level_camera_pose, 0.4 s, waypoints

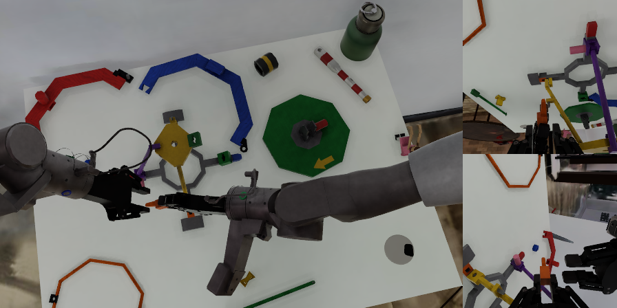R -114 826 181, -85 51 17, -51 -86 2, 12. L -154 802 179, 52 86 -2, -3 4 100, 26. Camera 960, 0 95 31, 100 0 0
R471707295415551517449414502012 L462700295552586498497504600026

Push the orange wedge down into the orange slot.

R475710294438577517422438493000 L461700295552586499496503600027
